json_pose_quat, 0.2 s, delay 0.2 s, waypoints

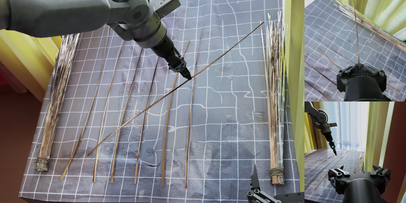R 300 -218 177, 96 15 -25, 16 -99 2, 102. L 563 -1 93, 4 -27 -96, -84 -53 12, 2. Camera -8 -197 869, 52 30 -80, 14 -96 -26
{"right": {"position": [0.300, -0.218, 0.177], "rotation": [0.041, -0.787, -0.067, -0.612], "gripper": 0.102}, "left": {"position": [0.563, -0.001, 0.093], "rotation": [0.111, 0.869, -0.474, 0.083], "gripper": 0.002}}

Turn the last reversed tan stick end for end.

{"left": {"position": [0.605, 0.002, 0.088], "rotation": [0.046, 0.989, -0.117, 0.082], "gripper": 0.000}}
